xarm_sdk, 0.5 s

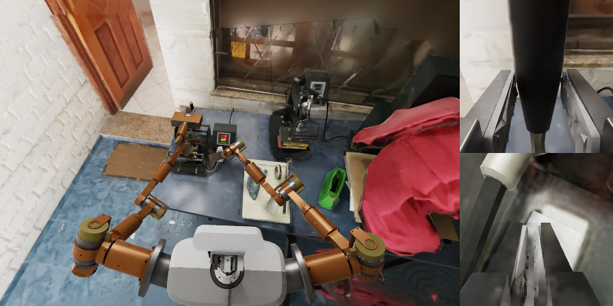R 666 71 32, 47 19 -86, 37 -93 0, 2. L 845 245 251, 97 -9 -21, -9 -100 0, 20. Camera -140 -3 1265, 56 1 -83, 4 -100 1
right.set_servo_cartesian([666.2, 71.0, 31.7, -179.7, -30.6, 21.8])
right.set_gripper_position(22)
left.set_servo_cartesian([844.7, 245.1, 250.7, -179.4, -77.8, -5.8])
left.set_gripper_position(202)

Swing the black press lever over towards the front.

right.set_servo_cartesian([665.7, 70.0, 29.6, -179.8, -29.6, 21.4])
right.set_gripper_position(18)
left.set_servo_cartesian([831.1, 246.8, 247.1, -178.1, -78.9, -6.9])
left.set_gripper_position(150)
